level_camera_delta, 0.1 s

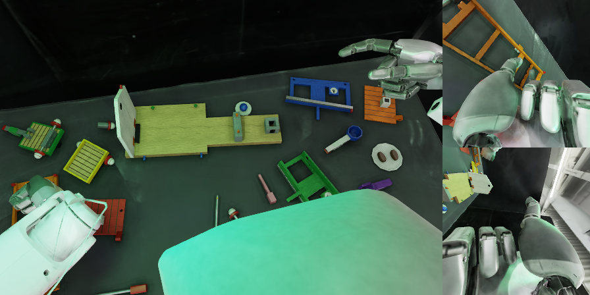R 246 486 370, -96 13 -24, 13 -56 -82, 95, tips -61 -42 198, -63 -158 198, -25 -78 97, -5 -81 91, 14 -86 82. L -427 729 163, -83 50 -24, -24 7 97, 30, tips -48 75 196, -46 113 196, -27 76 99, -5 78 94, 13 84 84. Camera 799, 0 91 42, 100 0 0

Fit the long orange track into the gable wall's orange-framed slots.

L500506500500500500502t500500500i500499500
